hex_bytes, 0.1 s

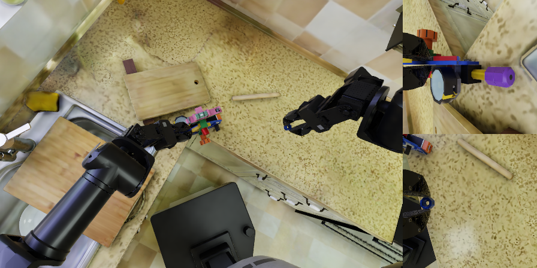R 374 599 152, 0 100 -1, 70 -1 -71, 20. L 59 716 154, 65 71 27, -38 0 92, 6. Camera 799, 14 97 19, 99 -14 0

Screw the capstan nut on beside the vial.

7EA7D97E98077F67E8FFF800800800800800800FFF
